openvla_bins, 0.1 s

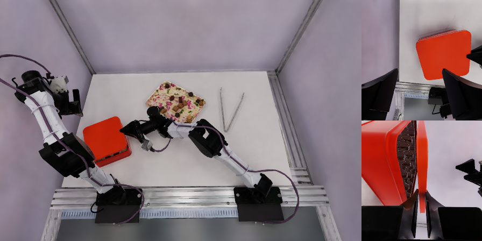R -281 57 985, -89 43 -15, -7 -45 -89, 13. L -469 -25 860, -4 11 99, 99 -13 5, 88. Camera 966, -2 -50 -87

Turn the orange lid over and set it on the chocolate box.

128 128 128 128 129 128 0 128 128 128 128 128 128 239
